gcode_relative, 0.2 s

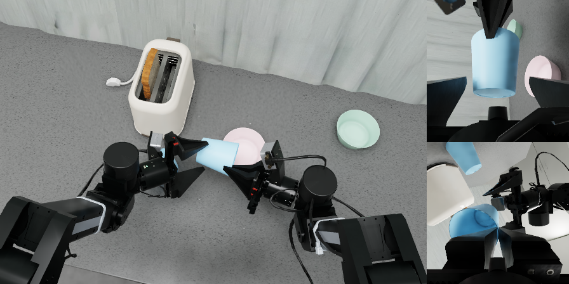R 355 -27 218, 31 95 -6, -82 30 49, 3. L 381 33 204, 50 -84 -24, -34 6 -94, 81. Camera 64 -4 991, 41 2 -91, 9 -100 2

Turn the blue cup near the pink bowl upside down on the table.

T1 G91 G1 X0.0 Y0.0 Z0.0 A0.0 B0.0 C0.0 S0.0
T2 G91 G1 X2.6 Y-4.0 Z-1.6 A0.0 B0.0 C0.0 S82.4
